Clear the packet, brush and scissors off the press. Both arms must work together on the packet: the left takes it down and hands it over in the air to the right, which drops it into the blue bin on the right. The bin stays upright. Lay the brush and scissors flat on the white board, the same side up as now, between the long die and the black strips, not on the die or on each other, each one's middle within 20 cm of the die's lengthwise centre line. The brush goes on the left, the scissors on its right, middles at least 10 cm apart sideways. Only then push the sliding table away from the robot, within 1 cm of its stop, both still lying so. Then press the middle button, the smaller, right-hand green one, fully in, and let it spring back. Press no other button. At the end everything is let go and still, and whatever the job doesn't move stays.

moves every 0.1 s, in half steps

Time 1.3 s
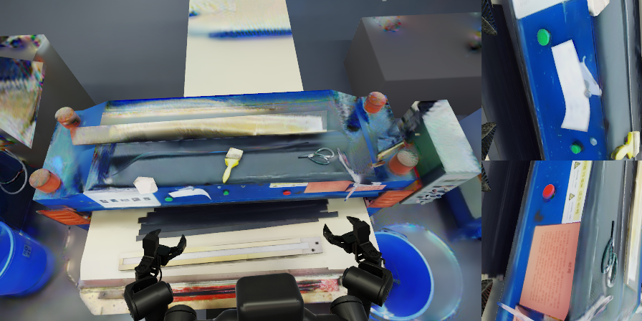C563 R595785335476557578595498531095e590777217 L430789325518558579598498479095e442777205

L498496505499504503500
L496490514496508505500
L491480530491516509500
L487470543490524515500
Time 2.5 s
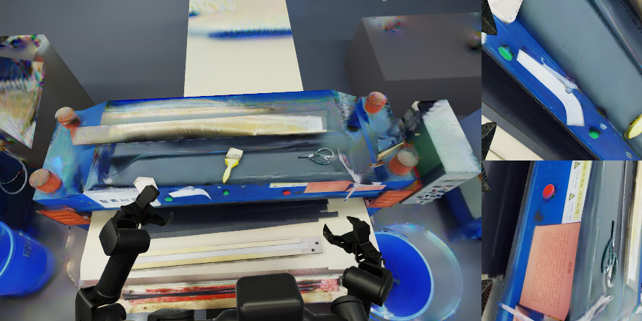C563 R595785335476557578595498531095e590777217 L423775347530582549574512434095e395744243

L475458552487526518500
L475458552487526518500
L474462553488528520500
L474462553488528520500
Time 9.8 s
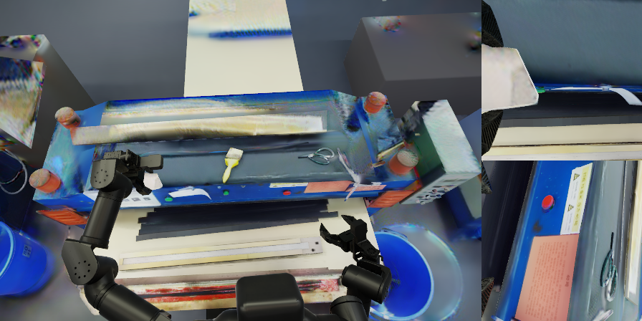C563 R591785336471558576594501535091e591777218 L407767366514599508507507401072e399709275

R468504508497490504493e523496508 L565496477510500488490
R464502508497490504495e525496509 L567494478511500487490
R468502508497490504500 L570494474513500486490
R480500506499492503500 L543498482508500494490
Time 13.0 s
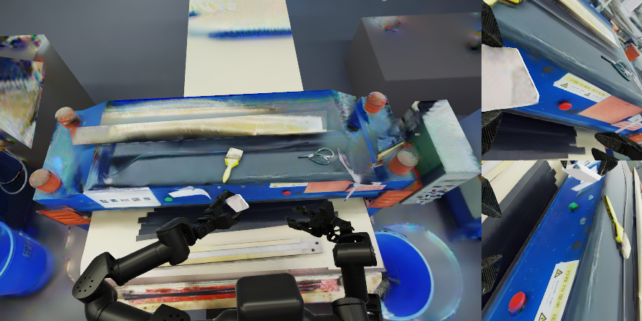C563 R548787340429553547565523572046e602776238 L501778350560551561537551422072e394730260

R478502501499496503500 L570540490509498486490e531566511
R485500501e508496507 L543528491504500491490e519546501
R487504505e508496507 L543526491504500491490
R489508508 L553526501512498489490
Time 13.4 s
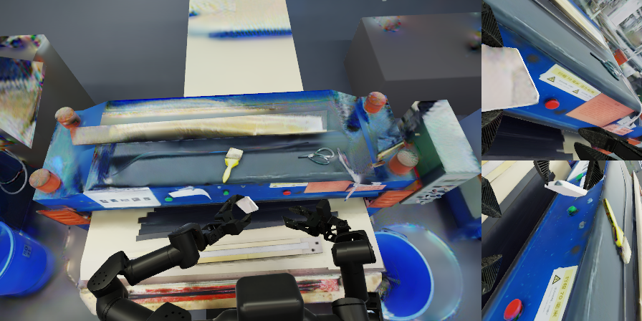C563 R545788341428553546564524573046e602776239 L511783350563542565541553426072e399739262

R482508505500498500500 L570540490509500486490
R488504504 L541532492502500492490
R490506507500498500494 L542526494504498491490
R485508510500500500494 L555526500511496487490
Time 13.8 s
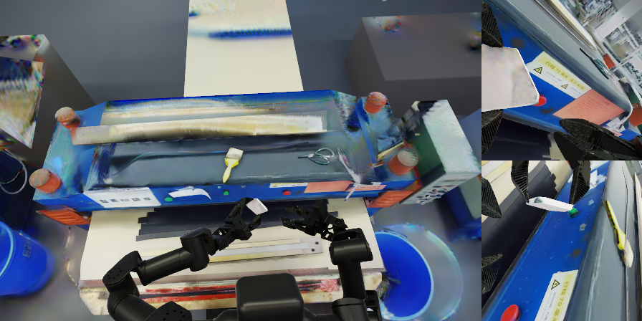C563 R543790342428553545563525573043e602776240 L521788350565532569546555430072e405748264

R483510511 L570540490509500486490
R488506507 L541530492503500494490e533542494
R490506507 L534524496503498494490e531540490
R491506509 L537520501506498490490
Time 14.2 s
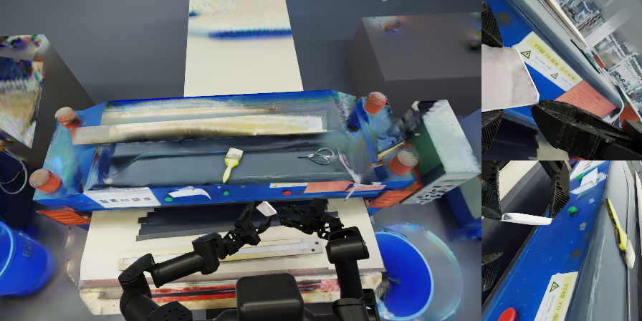C563 R540791343428553545563525573041e600777241 L530792349566525570550556433072e412756264

R490506507 L540526495504500491490
R489504506 L536524492503500494490
R491504505e509496504 L530518493503500494490
R494504506e512496505 L521512498504498495490
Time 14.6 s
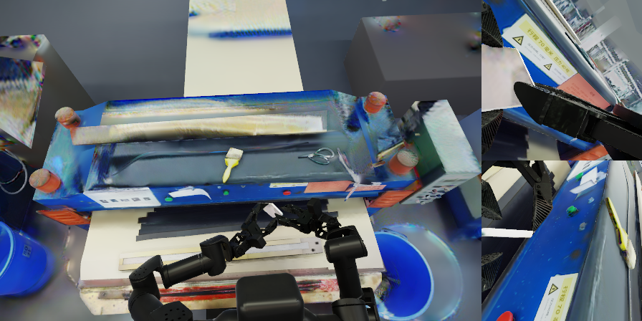C563 R538792344428552545564525573041e600777241 L537796349567519572553555436072e419762264

L512510498
R495504503 L509504495
R491506505
R489506506
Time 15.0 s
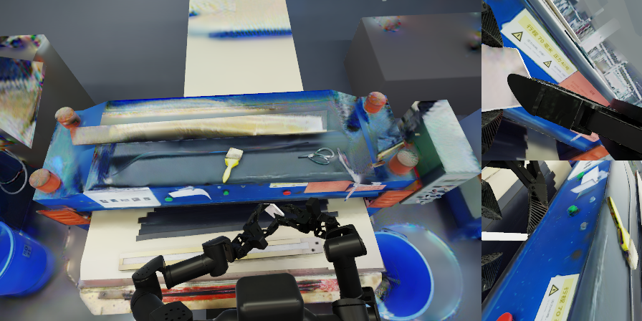C563 R537793345428553545563525573041e601777242 L538797349567518572554555436072e420763264

R492504506
R492504506
R492504506
R494504506500500500460
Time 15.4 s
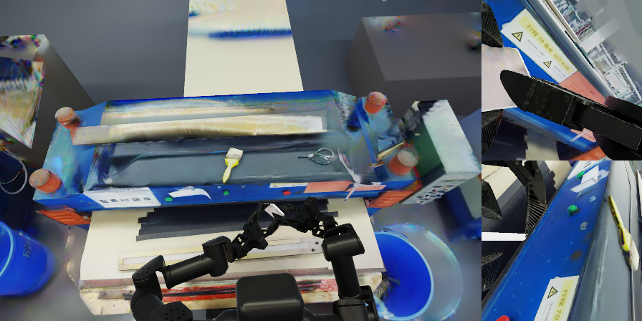C563 R536794346428553545563525573041e600777243 L538797349567518572554555437072e420763264

R497502504500500500460
R499500503500500500470e510496502
R501500502500500500490e510496502
hold
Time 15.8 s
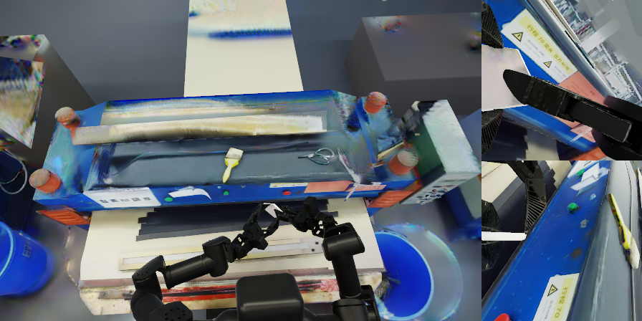C563 R536795346428553545564524573004e601776243 L538797349567518572554555437072e420763264

R496498497
R497498499
hold
hold
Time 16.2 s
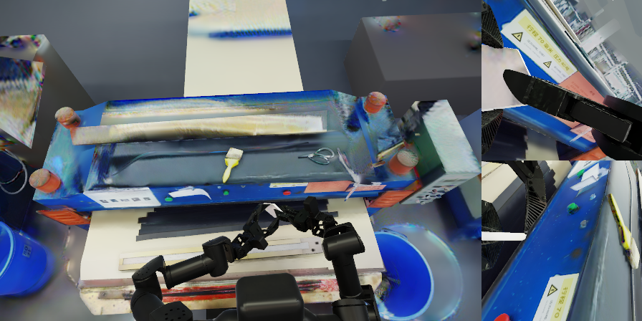C563 R536795346428553545564525573004e601776243 L538797349567518572554555437072e420763264

hold
L500500500500500500518
L499500498500500500518
L499502498500500500515
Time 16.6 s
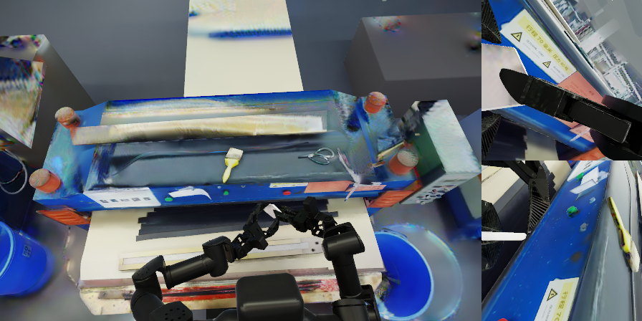C563 R535794346427552544563526574004e601776243 L539797349567517572554555437084e420763264

R505500504 L497502499500500500507
R512496501 L495502498
R518492495 L489500497
R542488485499502498498 L483494493497498499500
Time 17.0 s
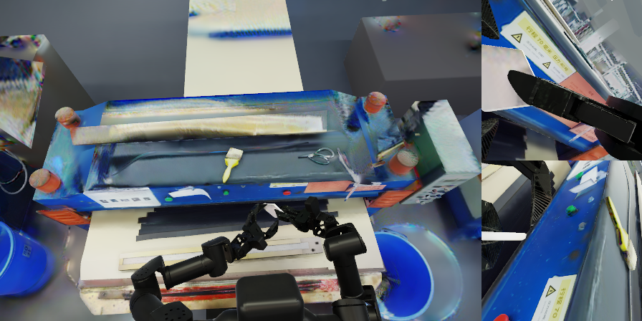C563 R537793346427552545563525573004e601776243 L538797348567517572554556437089e419763264

R558486476496504497498 L477488492495498498500
R573496479495508496498 L477482494495496498500
R575504483494510494498 L477480499496496500500
R563510487494510494498 L482484500497496499500
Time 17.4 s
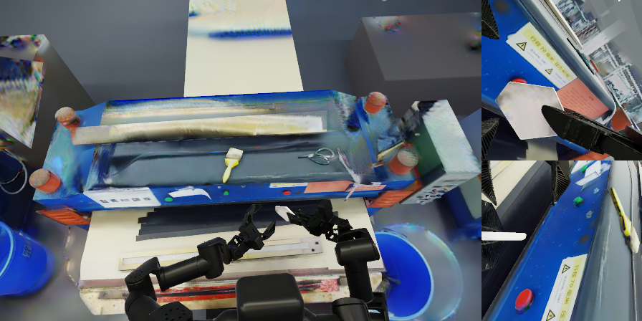C563 R549791342431555546567525570004e606774238 L534794347566520573556553436089e416761262

R562514490494510494498 L482482505496496500500
R569520489492510493498e527484479 L481482508495494498500
R576522489492512493498 L481474512495494498500
R554516494494510494498 L489484508
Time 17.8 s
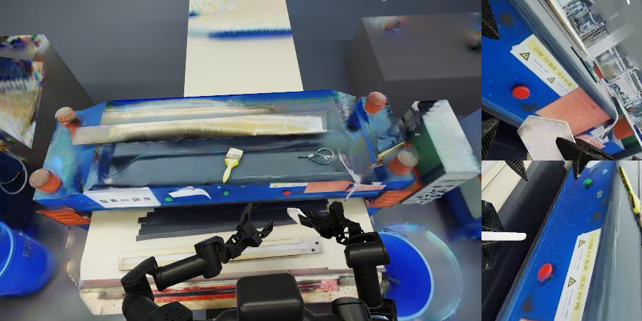C563 R563794340437560549573525564004e611772234 L530790348563522574558549436089e414759262

R550518492493508495498 L488478511497496499500
R563520491492510493498 L483478516495494498500
R578524493492514493498 L482470521494492497500
R554516494494510494498 L487478514496496497500
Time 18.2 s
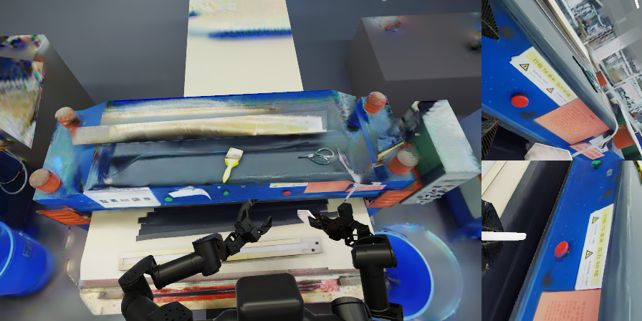C563 R574797339442565550578525557004e614770232 L528786351561525575561546436089e413758263

R553518492493508495498 L488476515496496500500
R566520492493510495498 L483474520493494499500
R579524492492514493498 L482460525494492497500e504502503
R553516492494510494498 L487474518495494498500e504504500
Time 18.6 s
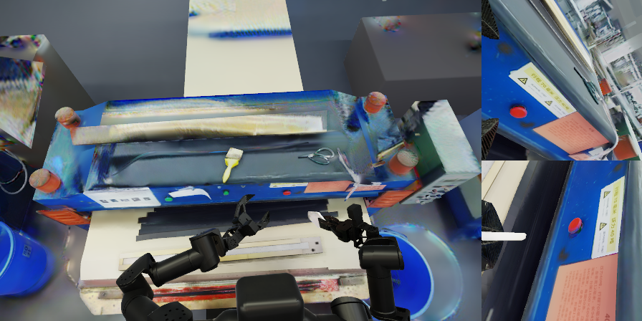C563 R586801337448569551582525551004e617768230 L525782354558528576564542436089e413757264

R553516492494508494498e522484491 L490476515495494498500
R565520490492510493498e525480491 L486476516492494498500
R581524491491514491498 L485462524494492497500
R553516492494510494498 L490472519496494497500
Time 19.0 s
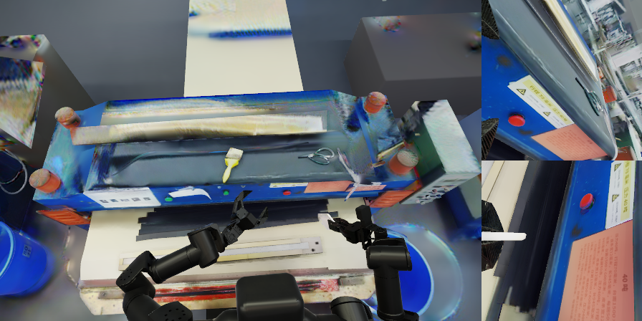C563 R597804336454573551587523544004e620765228 L522777357555532577568537436089e414756266

R553514492493508495498 L491472516496496497500
R566518492492510493498 L485474519493494499500
R579522492491514491498 L482462525495492498500
R553516492494510494498 L490470519496494497500
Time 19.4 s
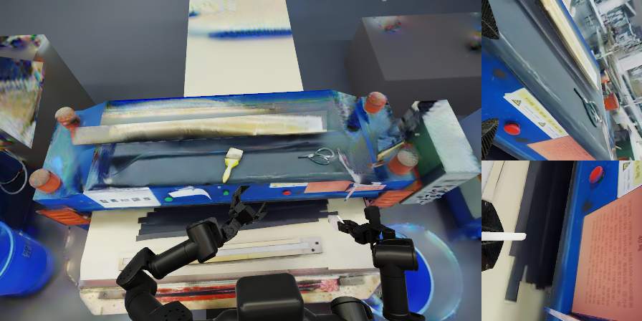C563 R609807335461577550590522537004e623762228 L520773361552535578570534437089e415756269

R553514492495508496498 L489472517496494497500
R565518490493510495498 L487472518492494498500
R580522489491514491498 L482466525492492498500
R553514492494510494498 L486472521497494499500
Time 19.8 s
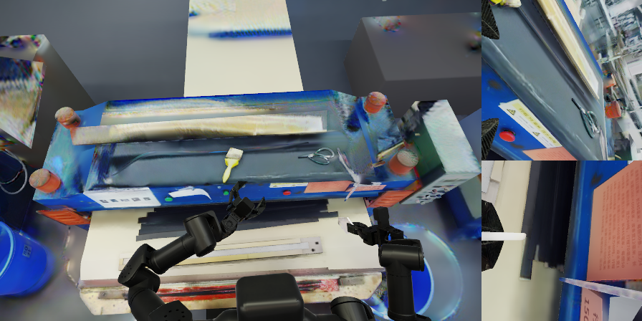C563 R620810334467580549593520530004e625760228 L517768364550539578573529439089e417755272

R553514490494508494498 L486478521497494499500e515504512
R568518487492510493498e522478499 L484480522492492498500e519504515
R579520487491514491498 L482474525491492496500
R554512492494510494498 L486480521495494498500
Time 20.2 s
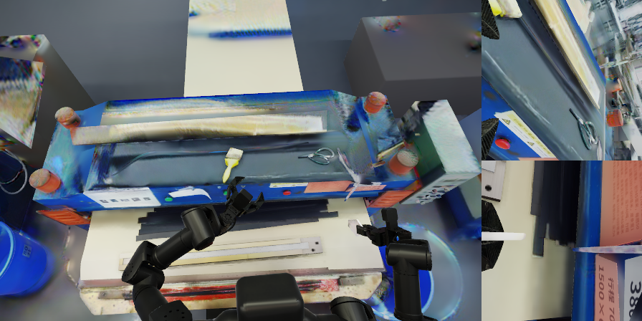C563 R632813332473584548596517523004e628757228 L514764368547542578576525440089e420755275

R553510488495508496498 L484484522496494500500
R566512483493510495498 L484488522493494499500
R579514478491514491498 L478482527492492498500
R552508486494510494498 L485486519495494498500
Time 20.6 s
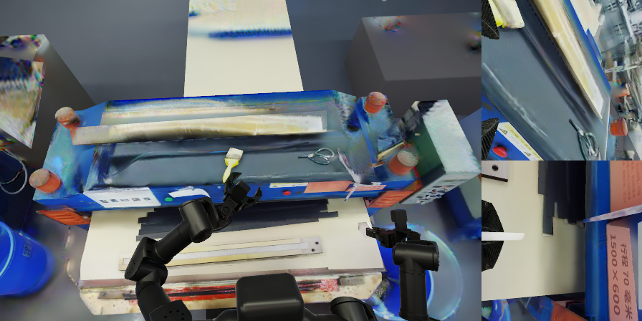C563 R642815330479586546597515517004e630755228 L512763371544546577578522442089e422754278

R550508483493508495498 L484490522496494497500
R565510477492510493498 L483496523492494498500
R576510473491514491498 L478496527490492498500
R551506482494510494498 L486492521495494498500
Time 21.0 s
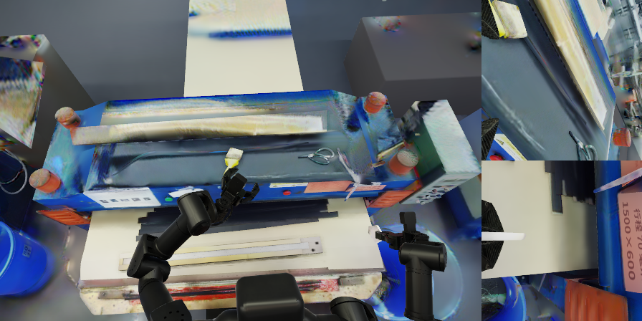C563 R654817326486589543599511509004e632752229 L508762376541550576581517445089e424752281

R553506481494508494498 L486498521495494498500
R567508476493510495498 L481506524493492499500
R577508470492514493498 L477504530492492498500
R551504482494508494498 L485502519495494498500
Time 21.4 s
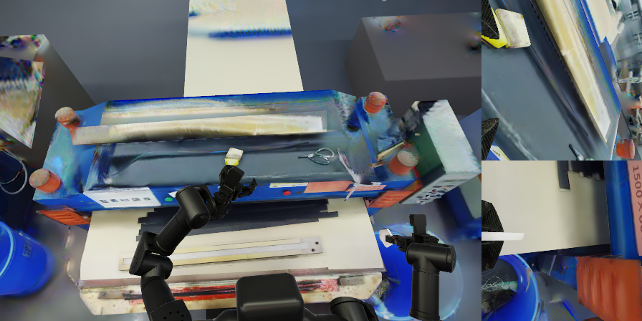C563 R666818322492591540600508502004e634750230 L505763380538553576584514448089e426751283

R551506482494508494498 L483504520495494498500
R564508475492510493498 L484512525492494498500
R574510472491514491498 L477514530490492498500e499480514
R551504484494508494498 L485508519493496499500e495482512
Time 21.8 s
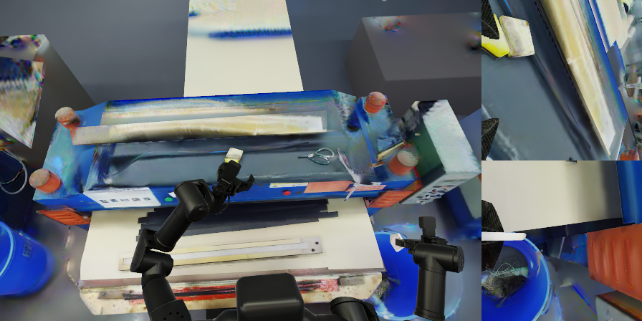C563 R677820317498593535600504494004e636747231 L502765384536557574586510451089e427749285

R550504483495508496498e513480507 L480508522496494500500
R563506478493510495498 L477514526493492499500
R576508469491512491498 L477516530490492498500
R551504480494508494498 L484508522495496498500
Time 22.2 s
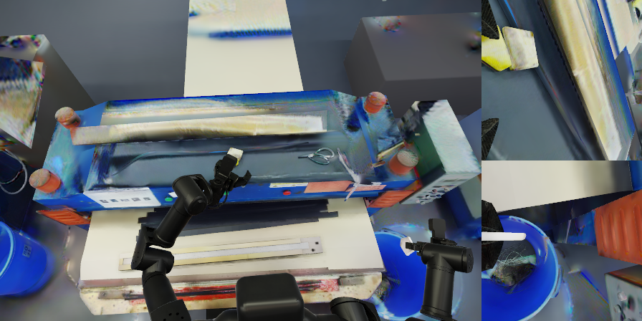C563 R688821313504595532599500488004e639744234 L498768389533560573588507454089e428747287

R550504483494510494498 L484508522495494498500
R564506480492512493498 L479512525492492498500
R571504476492512493498 L478514527490492498500e501478515
R551500484494508494498 L485508519495496498500e497480511
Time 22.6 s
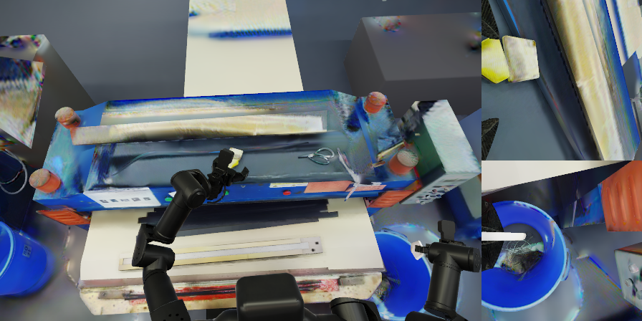C563 R699823309509596527598496481004e640741238 L495770394531563571590503457089e429745289

R543500486497506495498 L484506517496496500500
R541502487497506495498 L484510517496494500500
R539502484495508496498 L488508515496496500500
R531500490495506496498 L490506512496498500500
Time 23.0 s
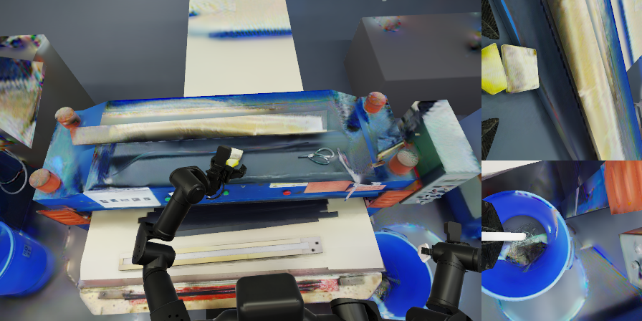C563 R706824307512596524597493478004e641740241 L493772396530565570591502460089e429743291

R528500492496504497498 L492502511497498499500
R522500495 L493502508
R519498492498502496498 L495504507497498499500
R515498494 L494504506
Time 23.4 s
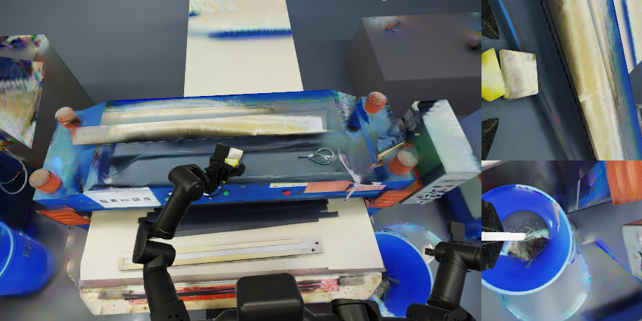C563 R710824306514596522597491476004e641738244 L491772398529566569592500461089e430742292

R515500494499504498498 L496502505
R515500494 L497502504498498501500
R515498494498502496498 L496502505
R512498496 L499500503e495490503
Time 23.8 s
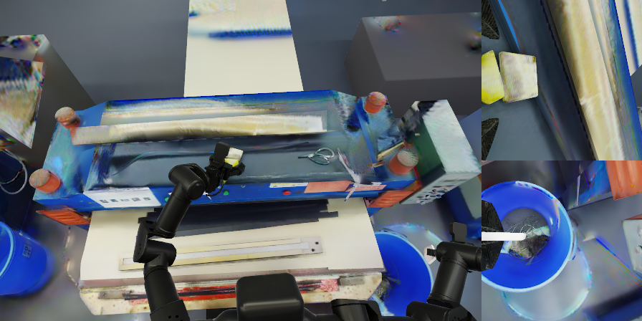C563 R712824305515596522596490475004e641738245 L491773399529567568592500461089e430741292

R507498496497502499540 Le492490502
R505498497499502498540 L495500503
R504496498500500500532
R503500496500500500514
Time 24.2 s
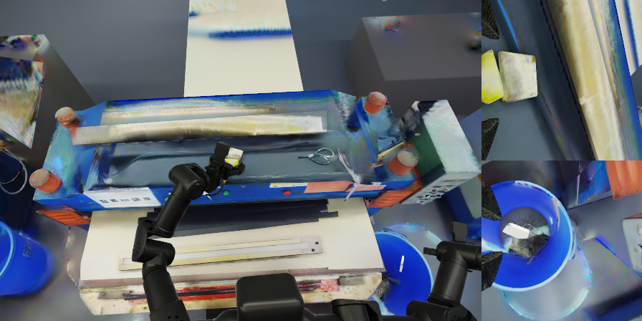C563 R712824305516596522596490474038e641738245 L491773399528567568592500461089e430740292

R503500494499500498505
hold
hold
hold
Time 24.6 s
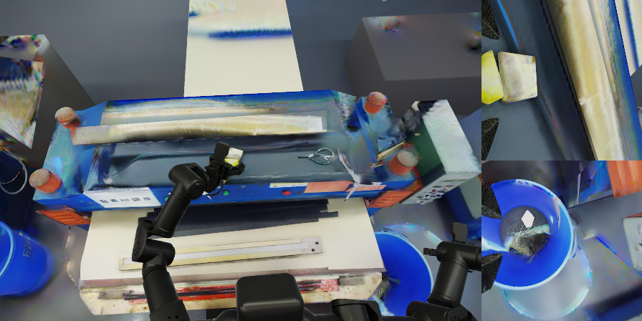C563 R713824305516596521596490474042e641738245 L491773399528567568592500462089e430740292

hold
L499506503
L498510505
L497510504
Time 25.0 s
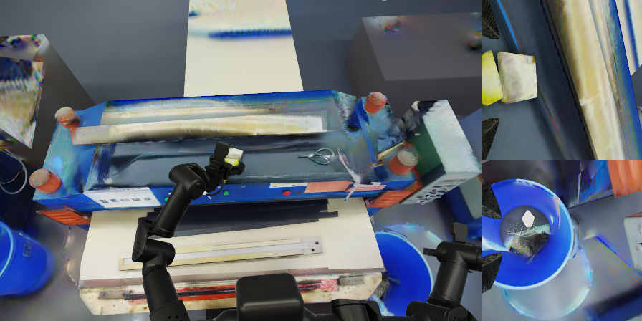C563 R713824305516596521596490474043e641738245 L491774400528567569592500462089e430740292

L500510504
L501510506
L502510504499502498500
L505508504
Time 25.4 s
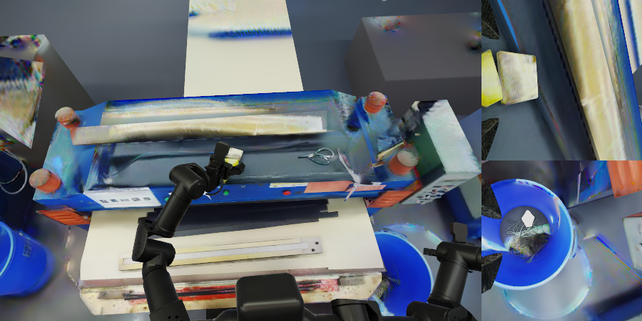C563 R713824305516596521596489474043e641738245 L491776401529567568592499461089e430740292

L501510506
L502510504
L505510504
L505512504
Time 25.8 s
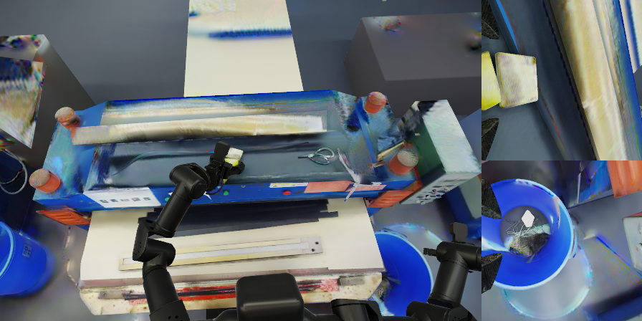C563 R713824305516596521596489474043e641738245 L491777402529567568592499461089e430741292

L505512504
L505510502
L504510500
L504512498
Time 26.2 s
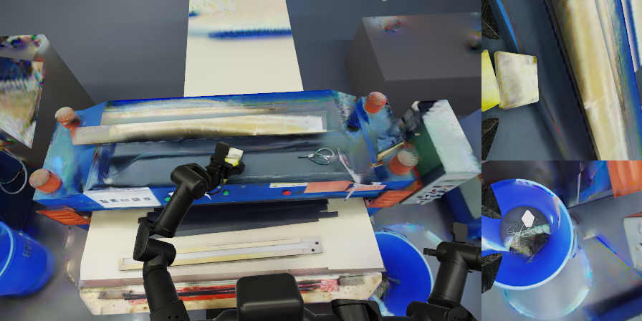C563 R713824305516596521596489474043e641738245 L491779402529567568592499461089e430741292

L504514498
L502514499
L502512499
L501516497
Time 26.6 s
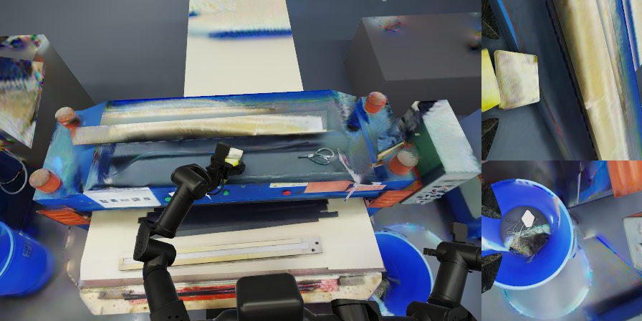C563 R713824305516596521596489474043e641738245 L491780403530566569592499461089e430741292

L500520496
L501524493
L500500500500500500500
L500500500
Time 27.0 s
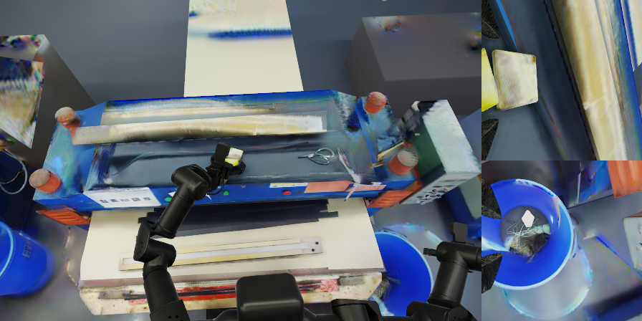C563 R713824305516596521596489474043e641738245 L492780403530566569592499461090e430742292

hold
hold
L498494492500500500460
L496486484500500500460
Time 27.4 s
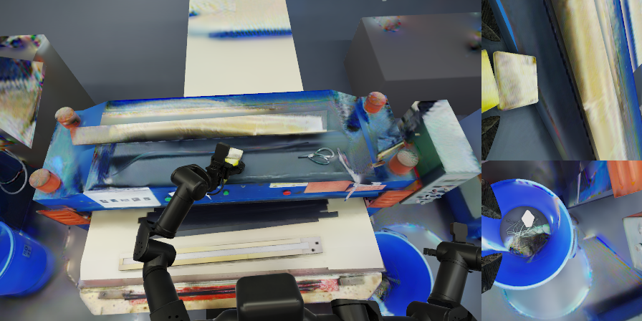C563 R713824305516596521596489474043e641738245 L491779403529566570592499462076e430742292

L498490488500500500462
L500502496500502500478
L501494497500502500481
L499484498500500500481
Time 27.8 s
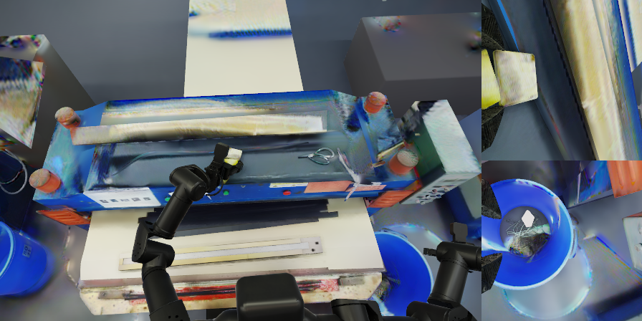C563 R713824305516596521596489474043e641738245 L491778402530565569592499461066e429742291

L500446500500500500481
L501408502
L504426507
L501470506
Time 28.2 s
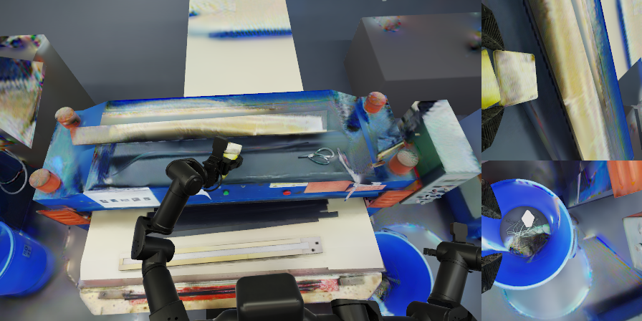C563 R713824305516596521596489474043e641738245 L491765402530565570592499461066e430737294

hold
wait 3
R492492511497496499500 L501500484500504500490
R484484522496492497500 L499500469497506499490
R474468541495484496500 L498498449497510499490
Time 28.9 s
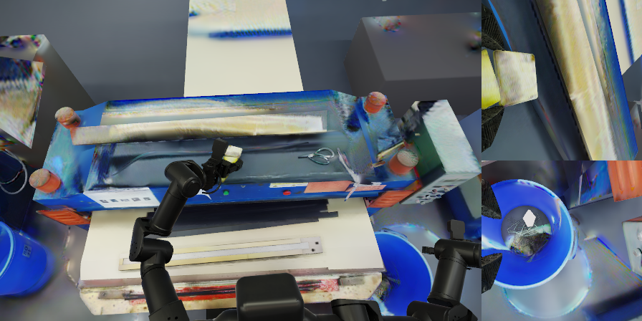C563 R710822307516597520597488478043e641737245 L491766397532566567591498458066e427738292

R467460549495478496500 L496496437499514498490
R466460552494478494500 L494498433499514498490
R467460549493478495500 L493500431499512498490
R464460551493476495500 L495500430499514498490
